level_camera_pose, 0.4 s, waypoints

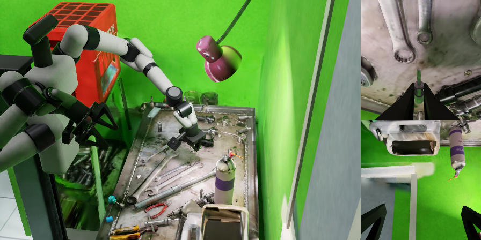R -202 676 979, 76 64 -11, 16 -1 99, 89. L 63 1002 1364, 20 97 15, -57 -1 82, 11. Camera 1077, 0 54 84, 100 0 0
R450669495576564489516499599089 L516751591520597515443499582011

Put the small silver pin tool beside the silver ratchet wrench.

L531761581520597514444500583000
